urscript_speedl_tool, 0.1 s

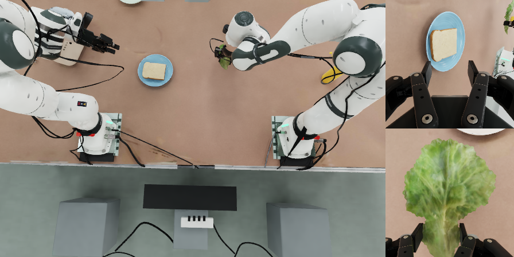R 177 1063 598, -5 100 6, 96 7 -26, 57. L -384 990 620, 77 64 -4, 63 -77 -7, 56. Camera 1172, 0 98 21, 100 0 0

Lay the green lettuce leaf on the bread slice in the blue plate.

speedl(in_tool([-0.058, -0.133, 0.006, 0.06, 0.02, -0.15]), a=5) # right
rq_move(90) # right
speedl(in_tool([0.037, -0.052, -0.133, 0.35, -0.05, 0.08]), a=5) # left
rq_move(94) # left
